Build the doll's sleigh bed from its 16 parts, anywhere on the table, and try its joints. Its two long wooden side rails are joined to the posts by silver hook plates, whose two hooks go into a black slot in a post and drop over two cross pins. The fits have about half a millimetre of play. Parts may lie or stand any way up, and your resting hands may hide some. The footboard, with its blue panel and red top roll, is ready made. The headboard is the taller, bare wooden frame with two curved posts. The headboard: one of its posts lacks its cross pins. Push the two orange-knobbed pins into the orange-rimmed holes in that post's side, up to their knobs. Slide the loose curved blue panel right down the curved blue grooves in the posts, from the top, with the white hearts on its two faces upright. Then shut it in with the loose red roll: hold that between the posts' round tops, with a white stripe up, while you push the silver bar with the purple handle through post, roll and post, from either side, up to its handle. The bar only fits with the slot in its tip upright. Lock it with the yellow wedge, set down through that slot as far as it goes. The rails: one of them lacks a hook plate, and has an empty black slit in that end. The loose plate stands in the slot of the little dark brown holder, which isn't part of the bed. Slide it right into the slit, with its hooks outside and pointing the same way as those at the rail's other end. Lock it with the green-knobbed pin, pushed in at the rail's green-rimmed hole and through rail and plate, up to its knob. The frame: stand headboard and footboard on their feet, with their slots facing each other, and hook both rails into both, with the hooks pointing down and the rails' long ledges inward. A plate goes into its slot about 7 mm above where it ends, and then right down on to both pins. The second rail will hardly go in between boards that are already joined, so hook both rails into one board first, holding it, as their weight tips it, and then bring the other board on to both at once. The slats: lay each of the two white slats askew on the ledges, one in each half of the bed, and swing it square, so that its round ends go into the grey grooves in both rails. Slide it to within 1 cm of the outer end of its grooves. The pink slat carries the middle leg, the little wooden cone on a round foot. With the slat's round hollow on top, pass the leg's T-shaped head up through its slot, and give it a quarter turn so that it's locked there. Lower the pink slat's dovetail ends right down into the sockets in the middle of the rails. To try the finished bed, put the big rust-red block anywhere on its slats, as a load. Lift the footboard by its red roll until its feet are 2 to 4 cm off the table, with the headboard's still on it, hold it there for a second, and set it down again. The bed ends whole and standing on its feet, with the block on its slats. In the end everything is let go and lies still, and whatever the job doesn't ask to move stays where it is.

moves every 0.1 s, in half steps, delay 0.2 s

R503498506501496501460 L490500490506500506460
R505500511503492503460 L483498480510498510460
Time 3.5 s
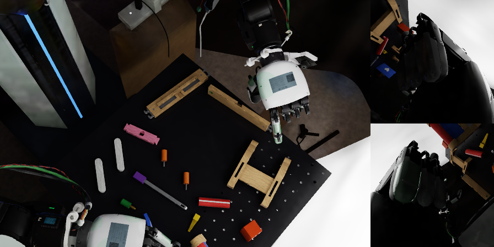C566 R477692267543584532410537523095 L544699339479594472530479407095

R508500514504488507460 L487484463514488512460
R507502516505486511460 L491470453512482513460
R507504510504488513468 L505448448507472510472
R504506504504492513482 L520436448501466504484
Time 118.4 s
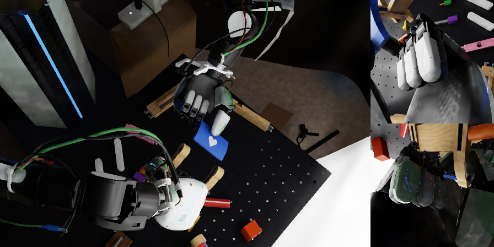C566 R488686305509544589423447534015 L510687324531505405437576484005

L497498497
hold
hold
hold
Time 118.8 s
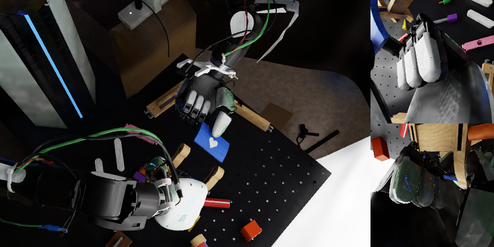C566 R488686305509544589423447534015 L510686323529506404437577486005

L497502494
L495502489
L495502491
L496500496
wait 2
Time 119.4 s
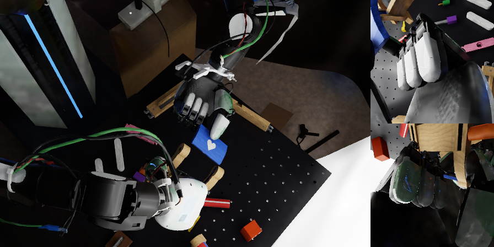C566 R488686305509544589423447534015 L509686322528507404437576487005

hold
L500500494
L497500491
L497502491
L497502491
L497502491501502499500
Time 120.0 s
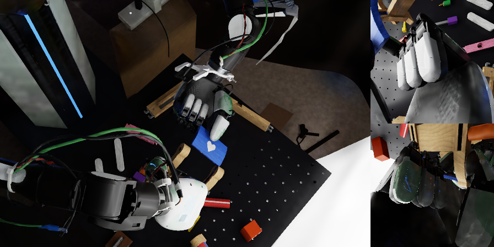C566 R488686305509544589423447534015 L509686321529507404437576486005

L497502491504502499500
L492498491507502496500
L486496491509504495500
L486492491509504495500
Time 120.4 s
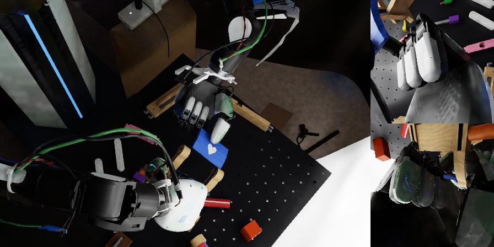C566 R488687305509545589423447534015 L510687320529509405438578488005

L485492493509504495500
L485490493509504495500
L483490491509504495500
L483490491509504495500
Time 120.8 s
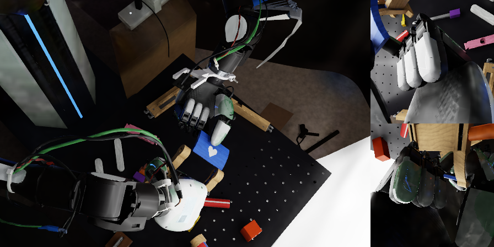C566 R488687305509545589423447534014 L510687319530514406442581494005

L480490491509504495500
L483492494
L485494495
L489498497
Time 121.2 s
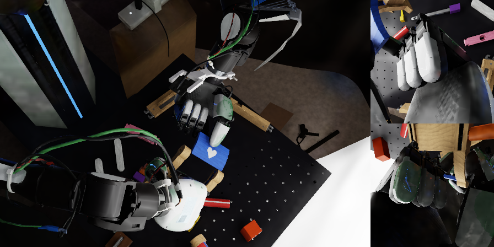C566 R488687305509545589423447534014 L509686318531519407446584499005

L490500498
L489500497
L490500498
L493500498
L493500498
L494500500
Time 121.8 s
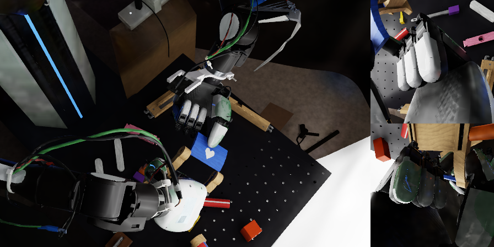C566 R488687304509545589423446535014 L508685318530519407446584500005

L494500500
L494500500
hold
hold
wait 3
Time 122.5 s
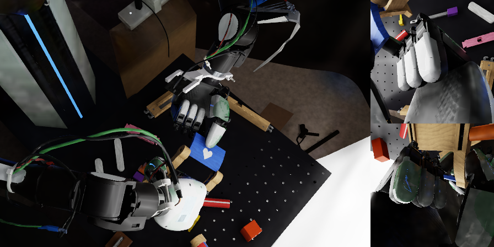C566 R488687305508544589423446534014 L507685317529519406446584500005

hold
L508504503494500503500
L515506505489500505500
L514504503493498504500
R499502499 L510508502494500503500
R497502497 L507506499491502503500
R497504497 L507504496499504501500
